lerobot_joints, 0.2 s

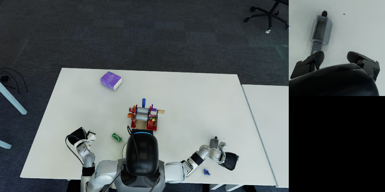R joints -20 -25 -52 0 -85 65 36, 142 -470 56, 47 -17 -87, -15 -98 11, 46, tips -16 56 131, -17 111 128, -50 43 60. L joints 13 27 24 -39 61 36 -37, 211 314 83, 29 -11 -95, 86 47 20, 17, tips 5 70 123, 8 94 129, 45 40 55. Camera -152 3 1053, 56 -1 -83, 2 -100 3
{"right_j1.pos": -19.7, "right_j2.pos": -24.7, "right_j3.pos": -52.3, "right_j4.pos": -0.1, "right_j5.pos": -85.3, "right_j6.pos": 65.1, "right_j7.pos": 36.4, "right_grip.pos": 49, "right_thumb_x.pos": -15.8, "right_thumb_y.pos": 55.5, "right_thumb_z.pos": 130.8, "right_index_x.pos": -17.2, "right_index_y.pos": 110.7, "right_index_z.pos": 128.1, "right_middle_x.pos": -49.8, "right_middle_y.pos": 42.9, "right_middle_z.pos": 59.8, "left_j1.pos": 13.4, "left_j2.pos": 26.9, "left_j3.pos": 23.7, "left_j4.pos": -38.9, "left_j5.pos": 60.7, "left_j6.pos": 36.4, "left_j7.pos": -36.6, "left_grip.pos": 18, "left_thumb_x.pos": 5.2, "left_thumb_y.pos": 70.2, "left_thumb_z.pos": 122.8, "left_index_x.pos": 7.9, "left_index_y.pos": 94.2, "left_index_z.pos": 129.0, "left_middle_x.pos": 45.0, "left_middle_y.pos": 39.8, "left_middle_z.pos": 54.7}

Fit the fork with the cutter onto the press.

{"right_j1.pos": -19.7, "right_j2.pos": -24.7, "right_j3.pos": -52.3, "right_j4.pos": -0.1, "right_j5.pos": -85.3, "right_j6.pos": 65.1, "right_j7.pos": 36.4, "right_grip.pos": 54, "right_thumb_x.pos": -15.8, "right_thumb_y.pos": 55.8, "right_thumb_z.pos": 130.8, "right_index_x.pos": -17.0, "right_index_y.pos": 109.9, "right_index_z.pos": 128.0, "right_middle_x.pos": -49.7, "right_middle_y.pos": 42.9, "right_middle_z.pos": 59.6, "left_j1.pos": 19.3, "left_j2.pos": 25.7, "left_j3.pos": 24.8, "left_j4.pos": -39.2, "left_j5.pos": 52.6, "left_j6.pos": 22.8, "left_j7.pos": -23.6, "left_grip.pos": 0, "left_thumb_x.pos": 5.2, "left_thumb_y.pos": 70.2, "left_thumb_z.pos": 122.8, "left_index_x.pos": 7.9, "left_index_y.pos": 94.4, "left_index_z.pos": 129.0, "left_middle_x.pos": 45.0, "left_middle_y.pos": 39.8, "left_middle_z.pos": 54.7}
